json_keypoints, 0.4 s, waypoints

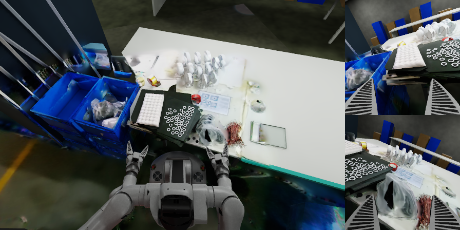R 360 -267 213, 93 -2 -37, 11 -94 32, 119. L 368 269 211, 93 1 -36, -11 -95 -30, 119. Camera -129 -7 1376, 54 3 -84, 2 -100 -3
{"right": {"points": [248.6, -264.5, 257.3, 352.6, -201.1, 191.0, 367.4, -332.2, 234.8]}, "left": {"points": [256.1, 267.4, 254.1, 360.6, 202.8, 189.7, 375.3, 334.7, 231.3]}}

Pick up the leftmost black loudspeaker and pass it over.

{"right": {"points": [271.4, -257.6, 245.3, 369.9, -208.9, 182.8, 389.1, -282.3, 206.3]}, "left": {"points": [271.5, 250.0, 240.1, 379.1, 204.0, 191.6, 391.7, 280.5, 214.6]}}
